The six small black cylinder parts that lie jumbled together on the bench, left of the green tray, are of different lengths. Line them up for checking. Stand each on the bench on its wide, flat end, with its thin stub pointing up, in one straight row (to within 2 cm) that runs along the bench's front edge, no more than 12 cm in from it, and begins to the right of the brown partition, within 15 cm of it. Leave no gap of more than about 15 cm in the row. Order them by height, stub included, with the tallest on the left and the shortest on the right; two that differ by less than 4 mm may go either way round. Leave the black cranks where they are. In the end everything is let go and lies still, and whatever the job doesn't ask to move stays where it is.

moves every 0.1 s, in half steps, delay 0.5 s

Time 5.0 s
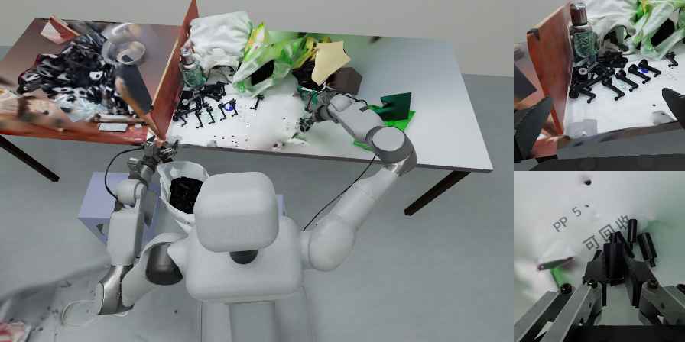C561 R551777467468587536570496572019e597672361 L402740425521524595598499478100e381755268

R464504484504434498490e458546531
R453500487505438507490
R473508493504456504490
R486514498504472502490
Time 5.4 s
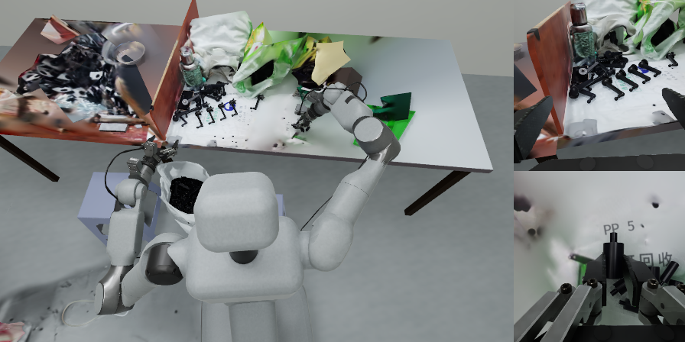C561 R541776462461590517522492597019e586672369 L402740425521524595598499478100e381755268

R496522502502488500490
R500530502
R502532500
R502530500
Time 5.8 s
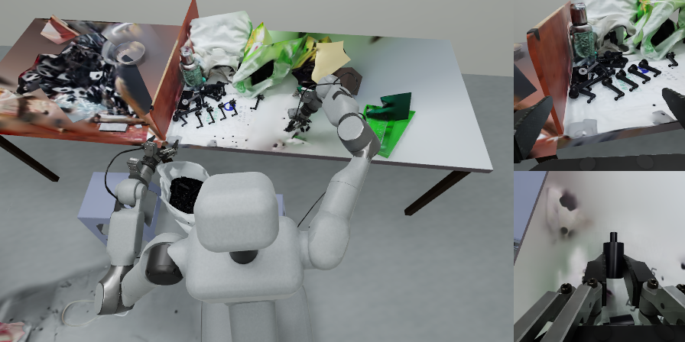C561 R533776458457590500478489597019e577678375 L402740425521524595598499478100e381755268

R502522500
R502514500
R502506500500500500515
R502504500500500500515
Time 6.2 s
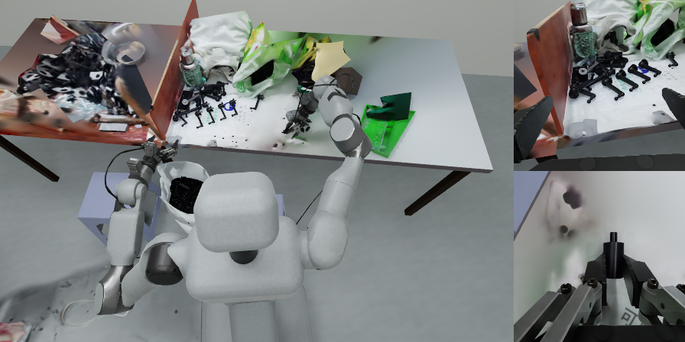C561 R531780458456590496467488593019e573684377 L402740425521524595598499478100e381755268

R502490500503502492512
R502476500506502483500
R500478500514504465500
R502492498518506452500
